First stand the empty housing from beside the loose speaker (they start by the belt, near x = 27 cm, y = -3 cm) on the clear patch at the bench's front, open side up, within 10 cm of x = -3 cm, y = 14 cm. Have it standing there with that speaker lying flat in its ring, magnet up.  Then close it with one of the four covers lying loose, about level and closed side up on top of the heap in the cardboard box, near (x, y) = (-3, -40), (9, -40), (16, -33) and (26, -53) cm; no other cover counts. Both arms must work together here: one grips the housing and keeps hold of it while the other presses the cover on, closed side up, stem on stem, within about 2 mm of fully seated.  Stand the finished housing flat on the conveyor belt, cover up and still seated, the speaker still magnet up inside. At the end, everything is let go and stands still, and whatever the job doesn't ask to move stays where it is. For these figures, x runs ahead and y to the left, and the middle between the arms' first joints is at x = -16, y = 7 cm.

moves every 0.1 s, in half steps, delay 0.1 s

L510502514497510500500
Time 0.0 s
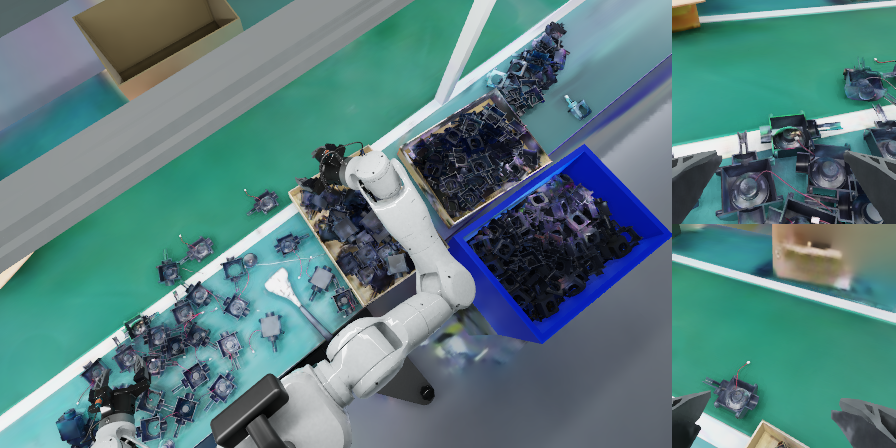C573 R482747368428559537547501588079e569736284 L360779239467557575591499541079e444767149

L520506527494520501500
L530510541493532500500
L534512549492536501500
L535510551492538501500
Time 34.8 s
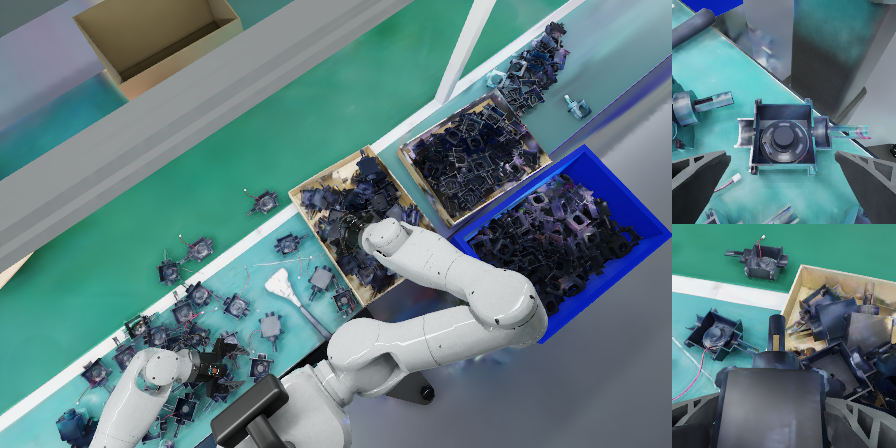C573 R503775328448579532560507580059e578670267 L440798235568573493489501401067e374730166

R466498447500462500490 L482526502497498480500
R465498446500460500490 L487526501497500483500
R466500447503460500490 L498524499496500488500
R463500445502460501490 L504524498497500493500e498504513
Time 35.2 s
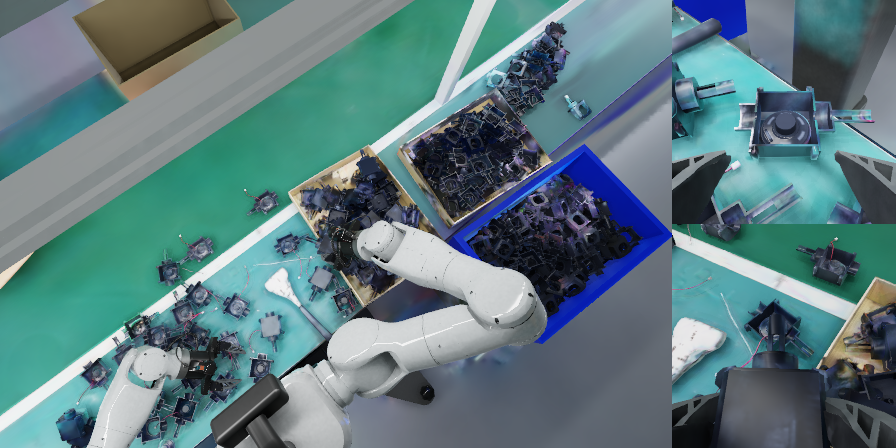C573 R496774316441579515532506595059e577670268 L436803236578563492489501401067e375732168

R464502443500460500490 L508522496e496498512
R463502445500460500490 L507518497
R461502444502460501490 L510516497
R463504445502460501490 L510516497
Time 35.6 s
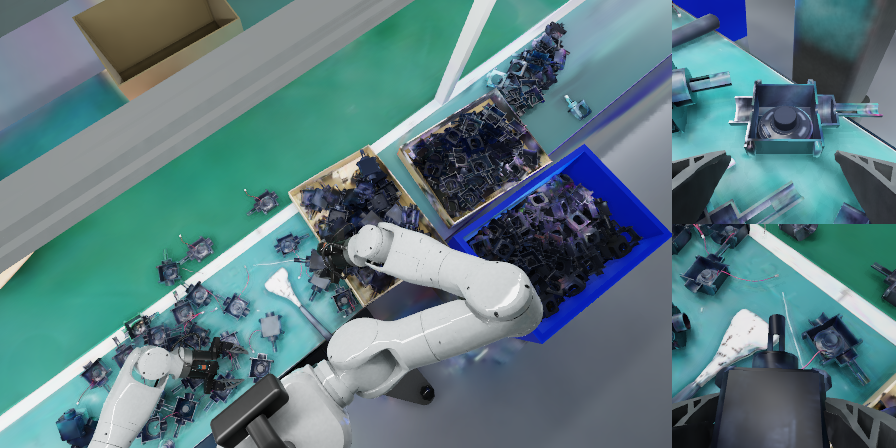C573 R489774306439579500507505600059e576671271 L438806235578562492489501401067e375733169

R463504445500460500490 L511516495
R463506445500460500490 L512514496
R461506444502460501490 L513512495
R463508442502460501490e489532544 L513512495
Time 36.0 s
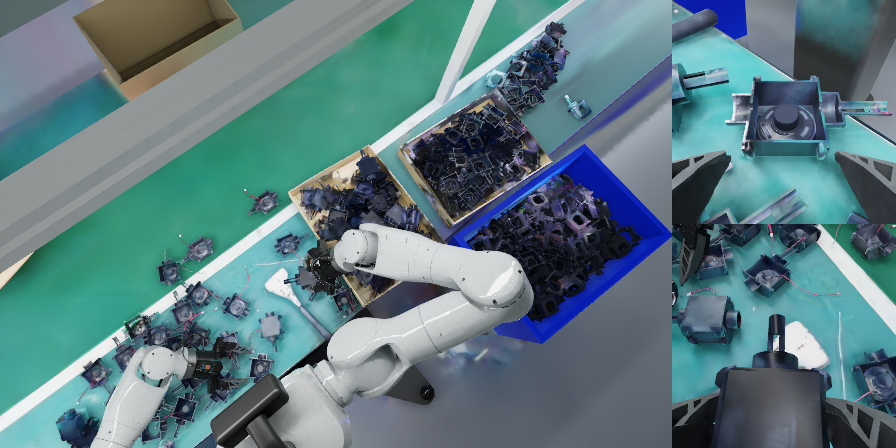C573 R482775295442580483478504597059e576676278 L439808235578562492489501401067e375734170

R463508442500460503490e489542546 L513512495
R465510441499460502490 L512510496
R463510442499460502490 L511510495
R460510445500460503490 L510508497
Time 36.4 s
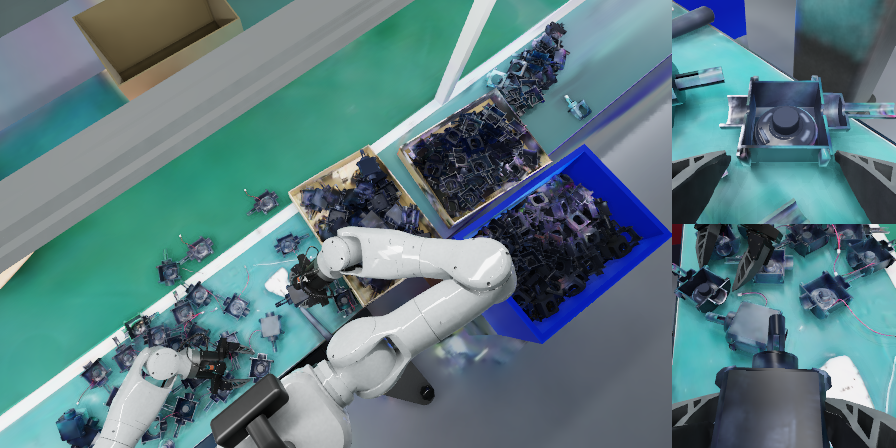C573 R475777283449580468451503587059e574686286 L441810235578562492489501401067e376735170

R460510445500460503490 L508506496
R460510445500460503490 L504504498
R458510446499460504490 L502502497
R458512446499462504490 L502502497
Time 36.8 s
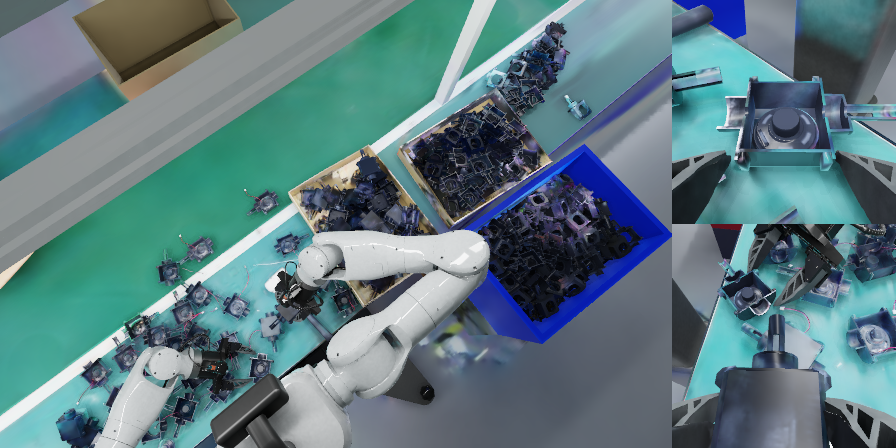C573 R468780271462580454425502566059e568709296 L442810235578561492489501401067e376735170

R458512446499462504490 L502502497
R458512441498460503490 L502502497
R458514441498460503490
R461514448498464503490
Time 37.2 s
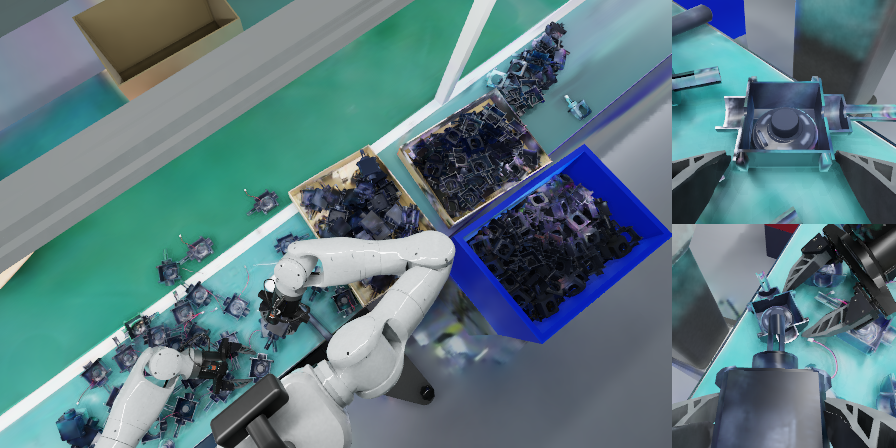C573 R461783260476580445409501542059e556729300 L442811235578562492489500401067e376735170

R475510466498476503490
R480508473499480502490
R482510473500480500490
R481510472499480502490
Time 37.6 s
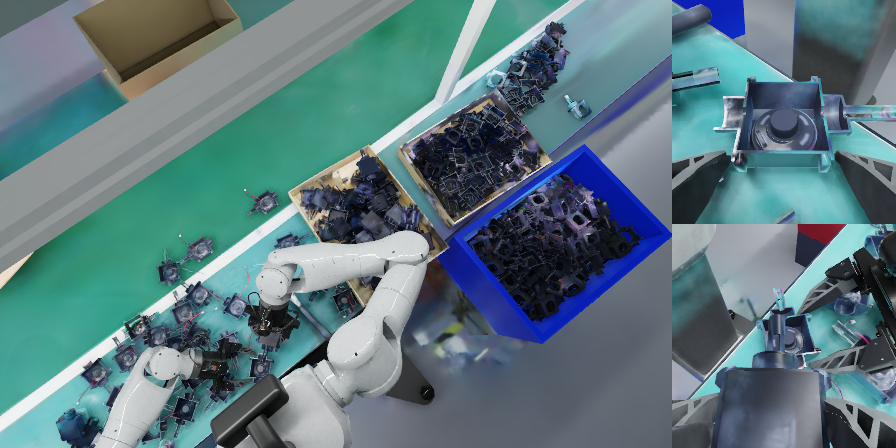C573 R457785255483579441404501528059e545737303 L442811235578562492489500401067e376735170

R486508478500484500490e460498518
R489506485500488500490e471486521 Le495492507
R492506490502490501490 Le495492507
R492506490502492501490
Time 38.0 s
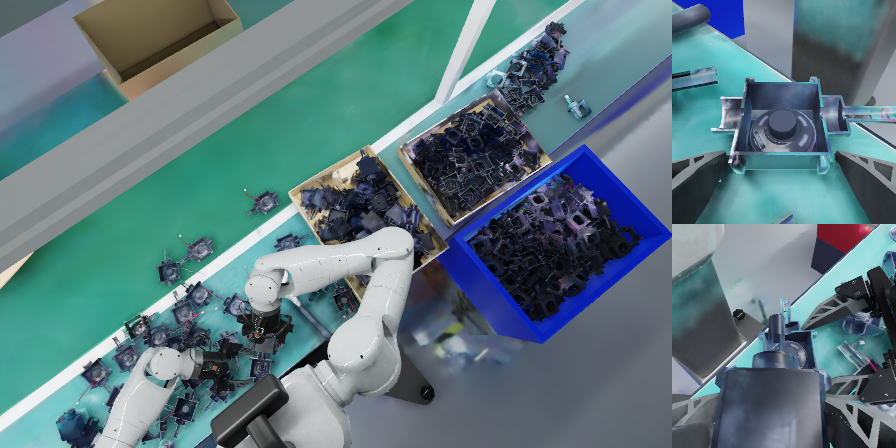C573 R454786250489579440402500518059e537738306 L443811234578562491489500401067e376735171

R494506488500492500490
R494506491500494500490e481486513
R496506492500494500490e481480516
R498506496501492498490
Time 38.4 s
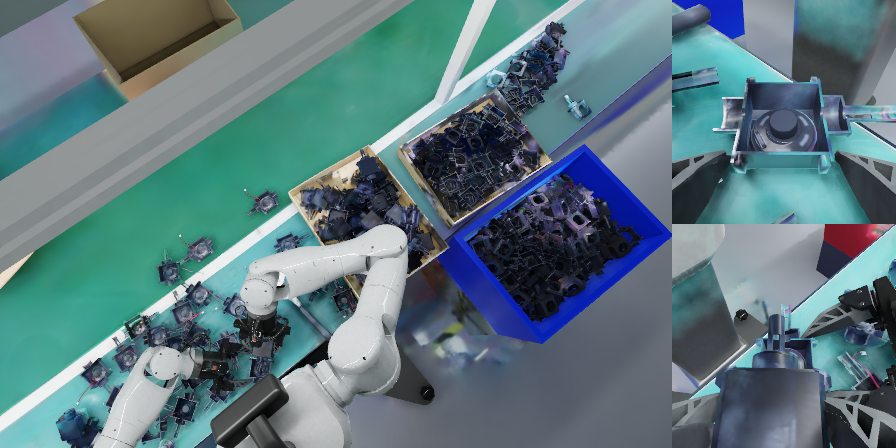C573 R453786248491579439401500514059e534737307 L443811234578561491489500401067e375735171

R495504494500494500490
R496504495
Re497492505
Re497492505
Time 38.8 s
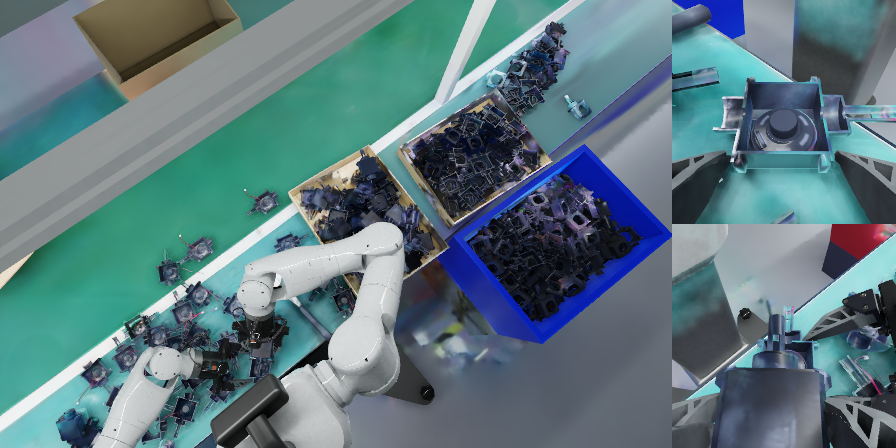C573 R452787247493579439401499511059e532736308 L443811235578562491489500401067e375735171

hold
hold
hold
R496512485 L500502500500500500460
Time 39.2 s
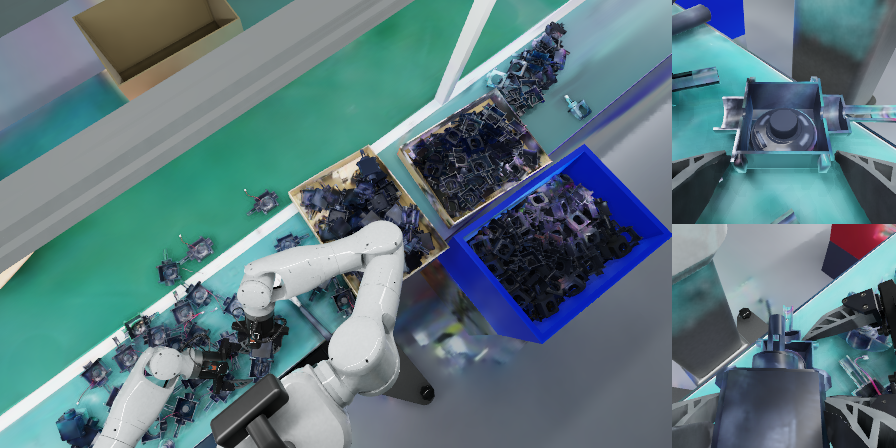C573 R452787247493579439401499510059e531736308 L443811235578562491489500401067e375734171

R490520469 L500500500500500500460
R487528452 L500500500500500500460
R488528450 L500500500500500500460
R493522458e474510499 L500500500500500500460
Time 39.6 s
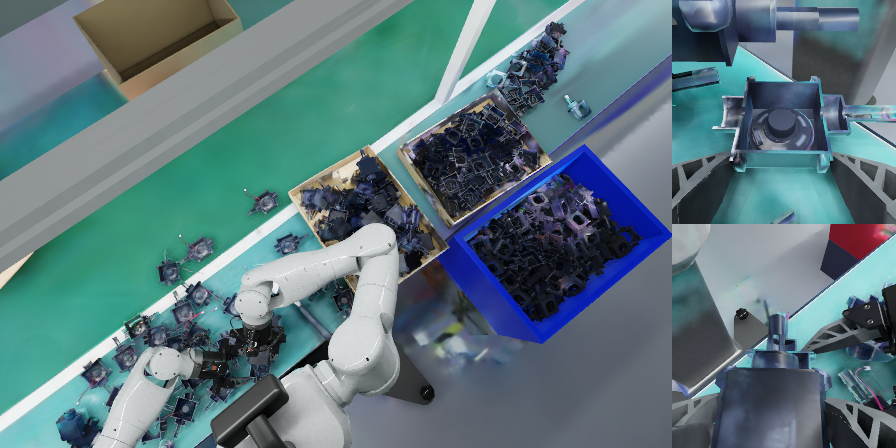C573 R450791242493579440401499511059e528739307 L443811235578561491489500401054e375734171

R495522469e478506499
R495522479
R494520481
R495516482
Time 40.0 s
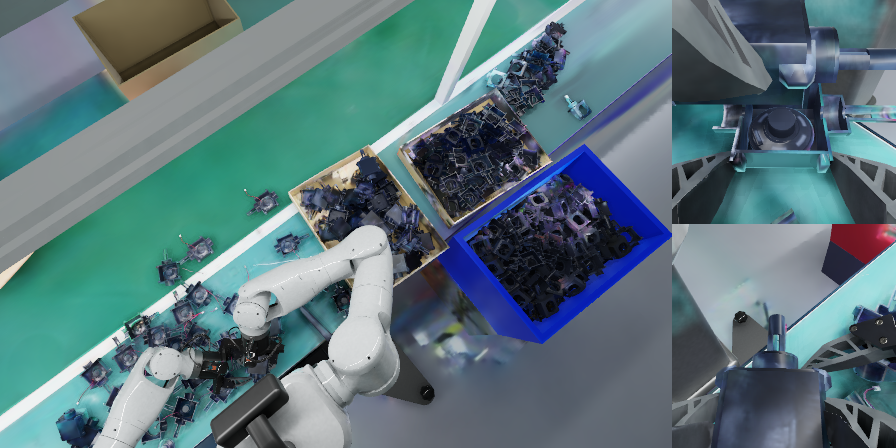C573 R448796235493579439401499510059e524741307 L443811235578561491489500401054e375734171

R498514486
R499510492
R499508494
R499508494
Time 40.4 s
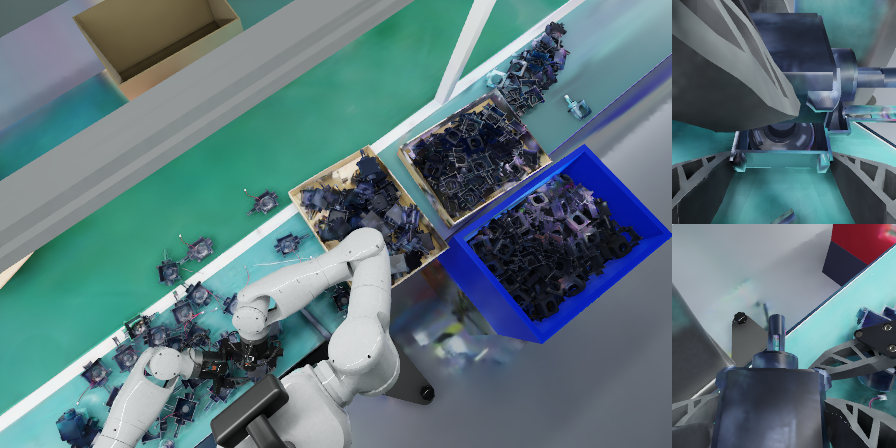C573 R448798234493579439401499510059e523742306 L443811235578561491489500401054e375734171

R500510493
R499510492
R499510492
R499506494
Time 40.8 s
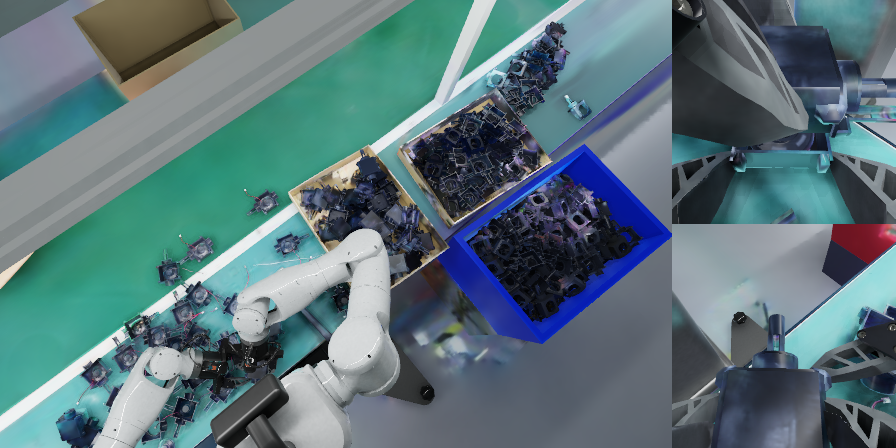C573 R448799233493579439401499510059e523743305 L443811235578561491489500401054e375734171

R500504497
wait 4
R501502498
R501504498
R501508498498502499490
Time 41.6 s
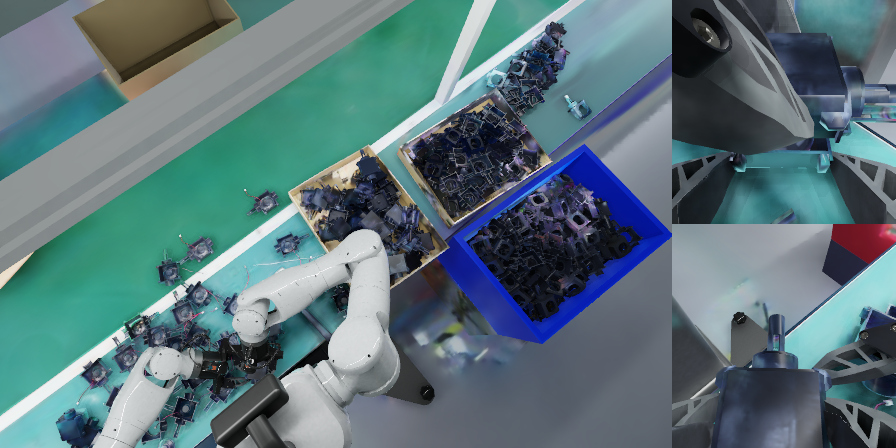C573 R448800232493579439401500510059e522744305 L443811235578561491489500401054e375734171

R500510500
R503512500
R503512500
R502514501
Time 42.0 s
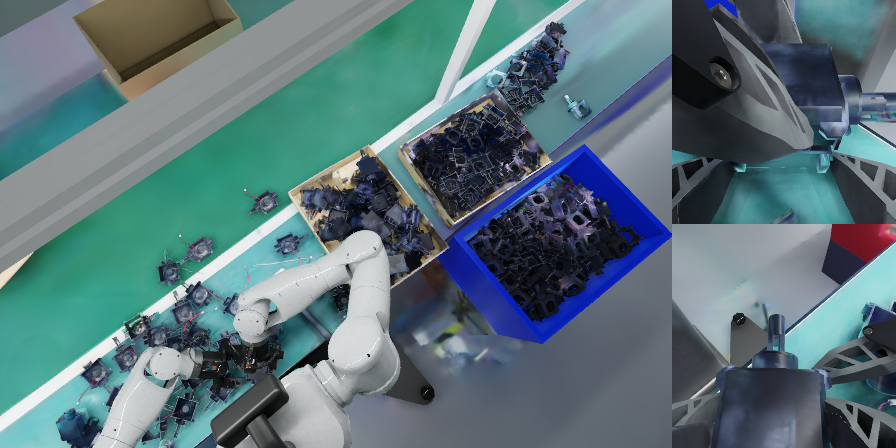C573 R448802232493579439401500511059e523744305 L443811234578561491489500401054e375734171

R500514500
R500512500
R500510500
R500506500
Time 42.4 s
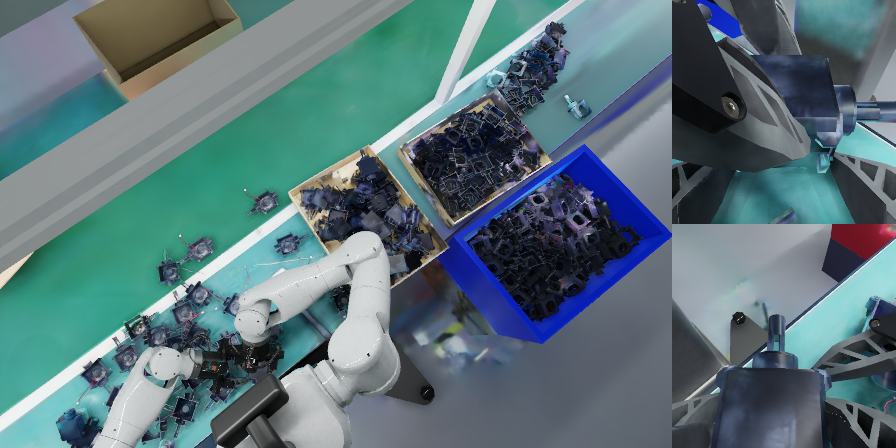C573 R448804232493579439401500511059e523745304 L442811235578562492489500401054e375734171

R500506500
R500506500
R500506500
R500506500
R500506500
R500506500
R500506500
R500502500500502500514
R500500500500502500511
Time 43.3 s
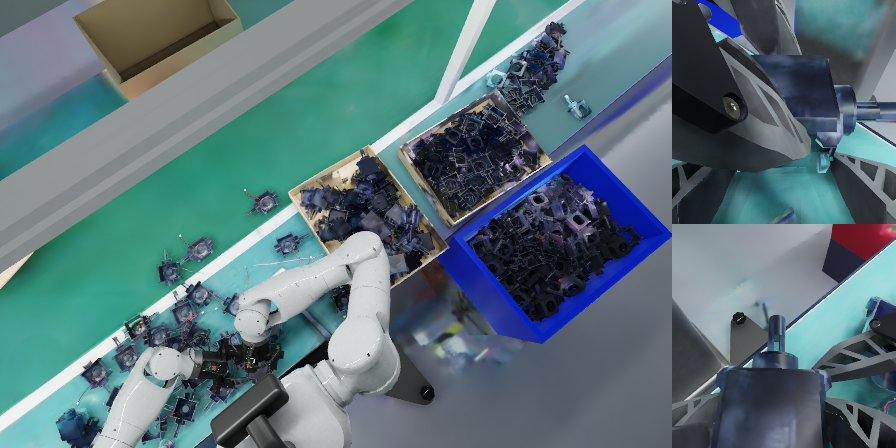C573 R448804232493579439401500511060e523745304 L442811235578562492489500401054e375734171

R502500501500502500509
hold
R502478514
R503458527
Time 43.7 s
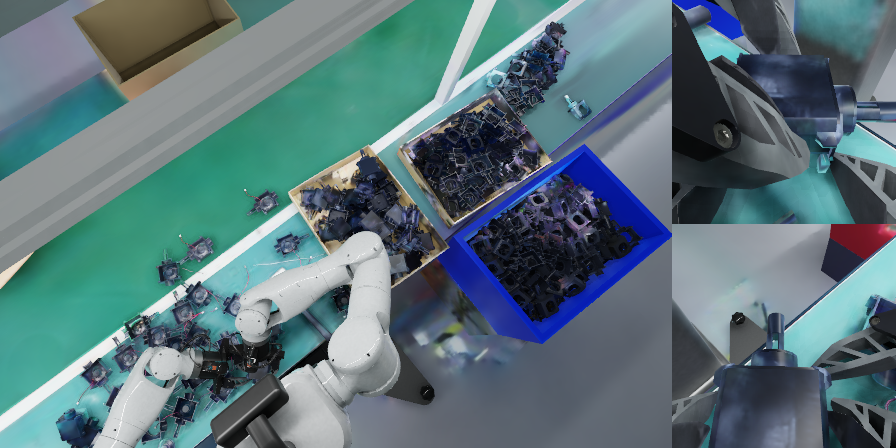C573 R449803232493578438401501512069e524744305 L443811235578561491489500401054e375734171

R502444543
R504440547
R502450538
R510450541 L494474501499494502490
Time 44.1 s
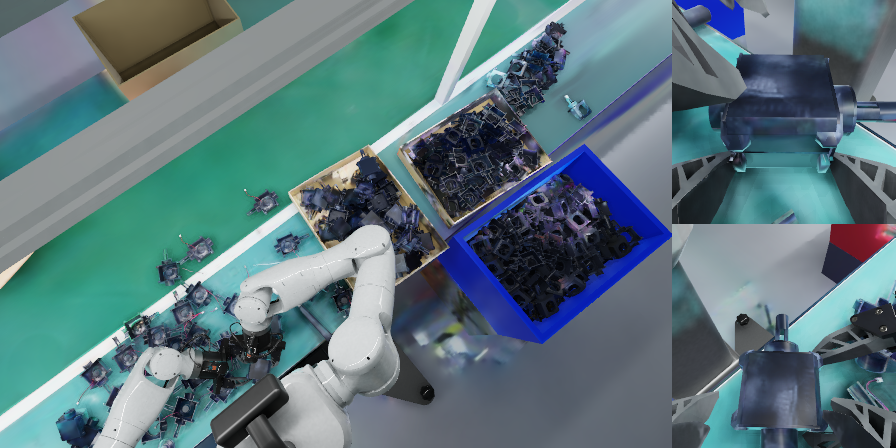C573 R450794239493578438401501512069e527739307 L443811235578561491489500401054e375734170

R523442548 L489446502499490502490
R519448545 L477430508502486501490
R515460535 L472430512503484500490
R513470526 L471438514502484501490
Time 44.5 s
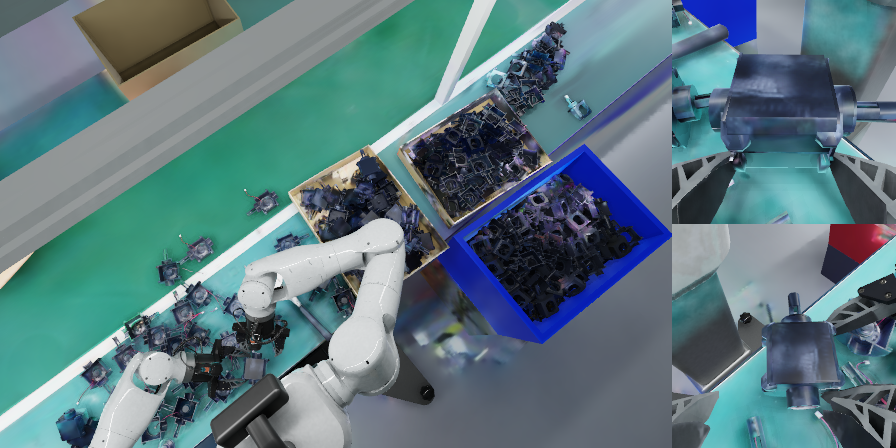C573 R454783247493578438401501512069e533732310 L439799235579561498499499400054e374728165

R514466532e524458512 L459454520502480501490
R519458535e528452510 L447464526502478501490
R518464537 L437482531502476501490
R513472526 L434492534502476501490
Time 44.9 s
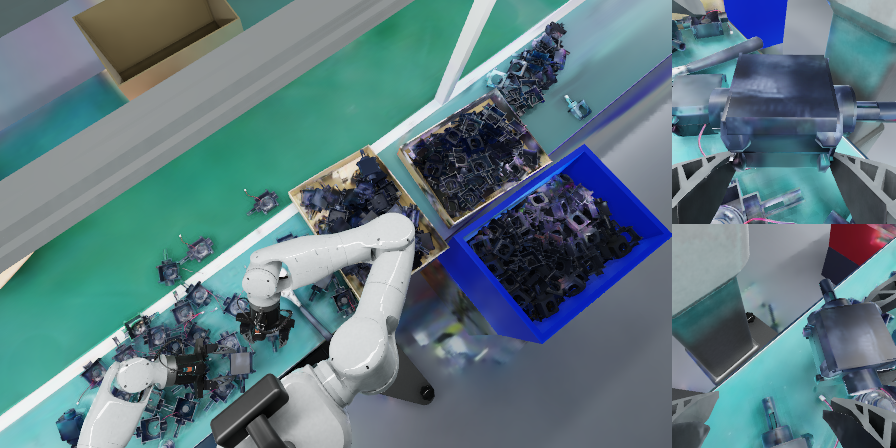C573 R457777253493578438401501512069e537726311 L432792239579561508511499401054e374723160

R505484513 L434498534500476503490
R501492506 L434500534500476503490
R502496501e501480506 L434500534502474501490
Re500478507 L431500535502474501490
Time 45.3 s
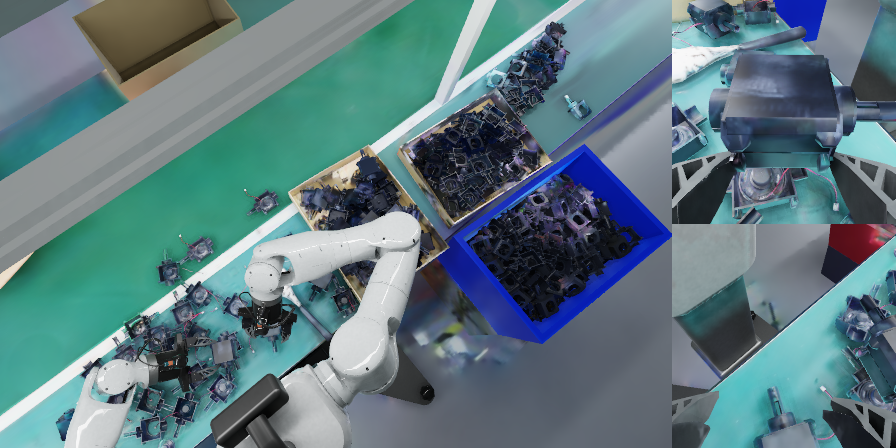C573 R458775255492578438401500512069e540724311 L419791245576561521528499404054e374721158

L433500533502476501490e503508495
L433500533502476501490e504510498
L435502533500476500490
L435502533500476500490
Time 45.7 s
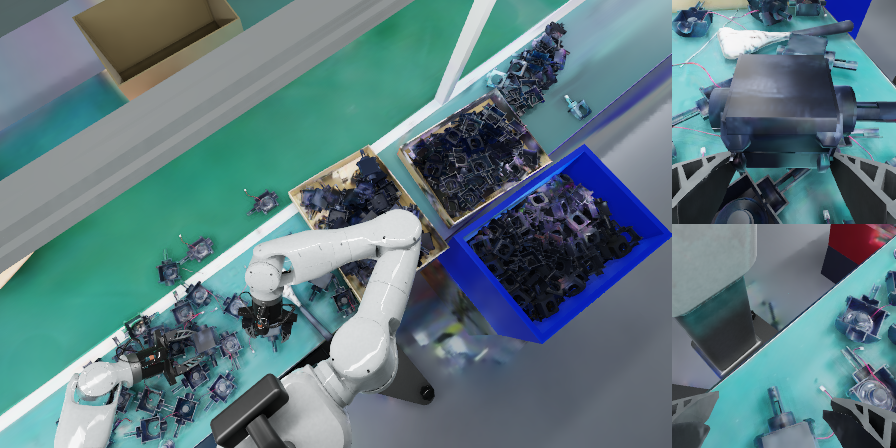C573 R459775255492579439401500512069e540722312 L406791252571561534544500410054e375722157

L434500534502476501490
Re498482506 L434500534500476503490
Re498480506 L434500534502476501490
L434498534502476501490
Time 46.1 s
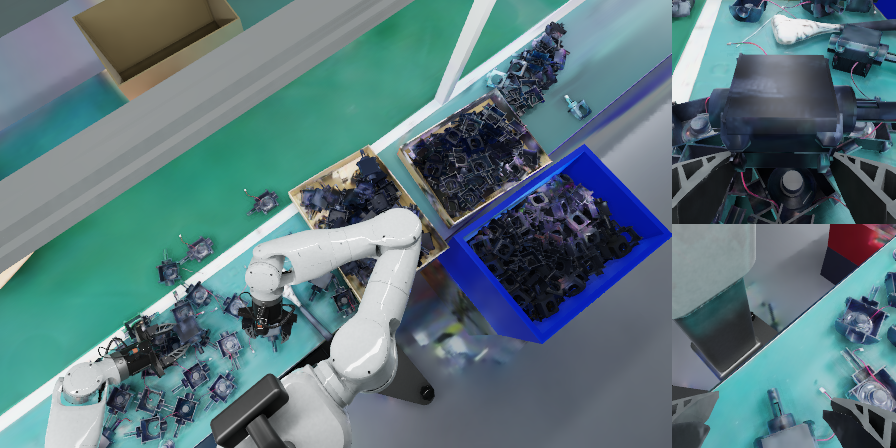C573 R459775255492578439401500512069e540720312 L394792258564562546558500419054e374723158

L434498534500476500490
L433498536500478500490
L433498536502476501490
L433498536502476501490e503518510
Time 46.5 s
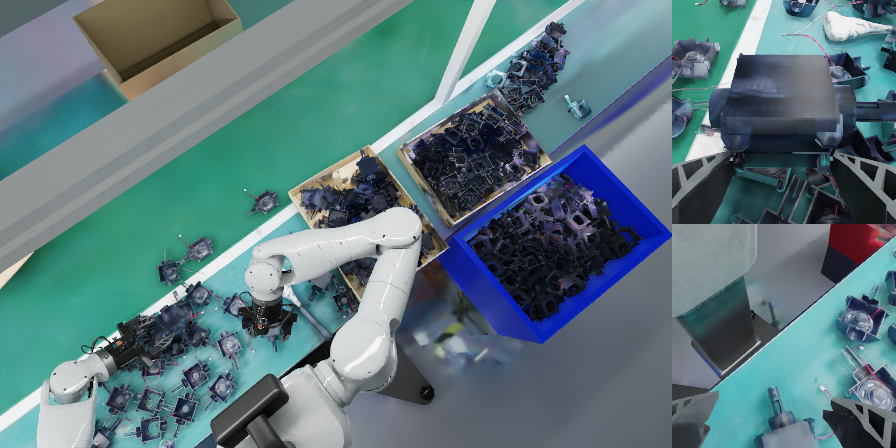C573 R459775255492579439401500512069e540719312 L379792266555562557572499431054e374724161

L434498532502476501490e502520511
Re497484505 L435500533502476501490
Re497484505 L434500532500476500490
L435498533500476500490
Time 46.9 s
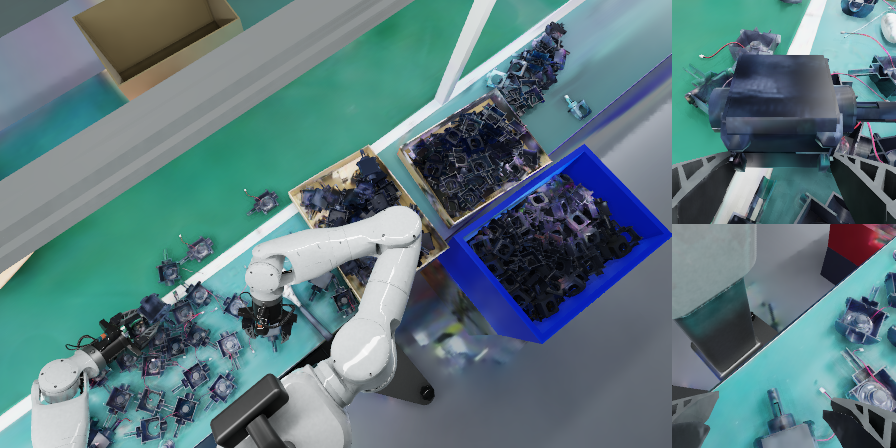C573 R459775255492579439401500512069e539718313 L367793272545562565583499444054e374727164

L433496533502476501490
L434496534502476501490
L433496533502476501490
L433496533502476501490
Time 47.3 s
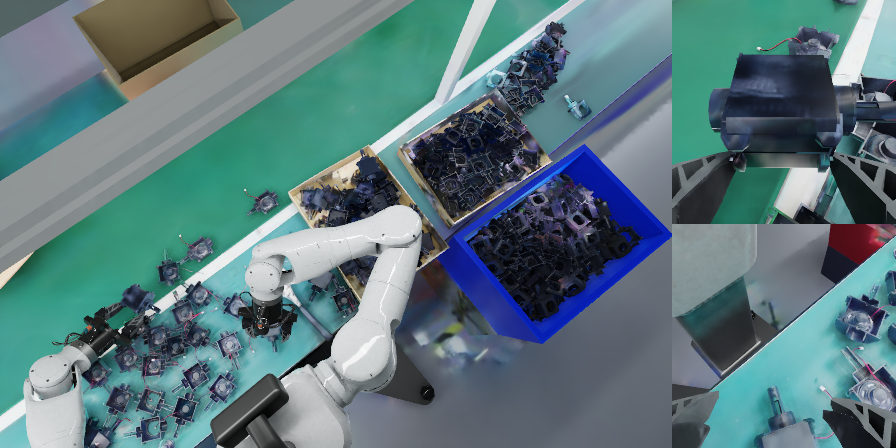C573 R459775255492579439401500512069e539717313 L354793279533562571591499458054e374729169

L433498533502476501490
L434498534502476501490
Re498486503 L434504532500476500490
Re498486503 L435508530500476500490e505524538
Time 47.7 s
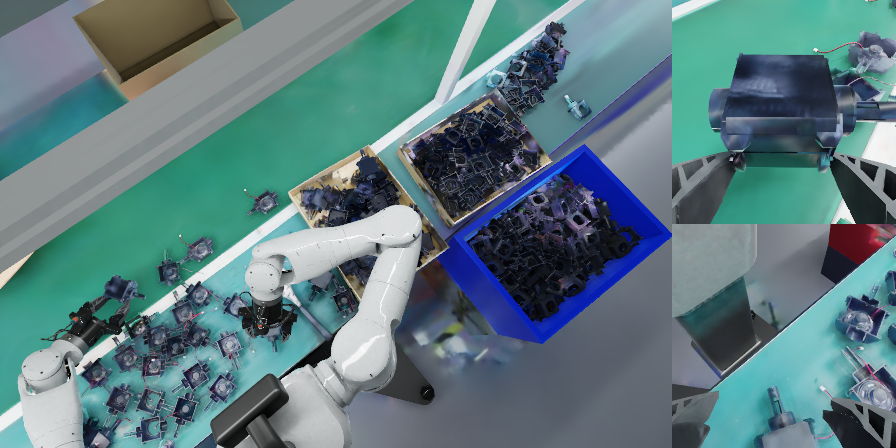C573 R459775255492578438401500512069e539717313 L341794285521562576597499474054e374732175

L446526525502480501490e511530537
L459540520503482500490
L475534507500488500490
L486530502500494500490
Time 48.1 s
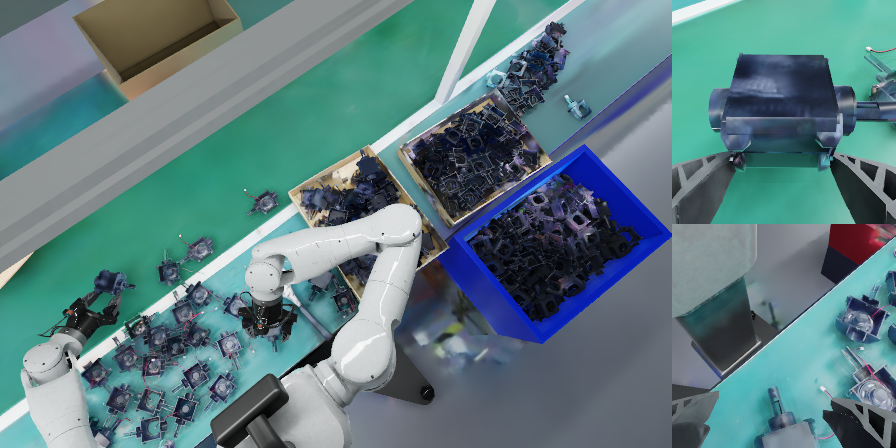C573 R459775255492579439401500512069e539716313 L333800289512562578599499486054e375736181

L490530503502496501490
L494534501
L496530499499496502490
L496522499
